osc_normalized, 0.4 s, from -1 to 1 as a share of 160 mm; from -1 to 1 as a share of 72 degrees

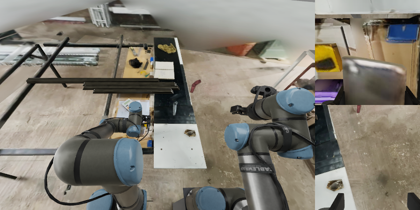R 332 -432 479, 46 -16 -87, -32 -95 1, 88. L 446 118 94, 0 0 -100, -100 1 0, 76. Camera -41 10 1027, 62 -3 -78, -2 -100 2

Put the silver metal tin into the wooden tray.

[0.000, 0.000, 0.000, 0.000, 0.000, 0.000, -1.00, -0.028, 0.030, -0.361, 0.000, 0.000, 0.000, 0.19]
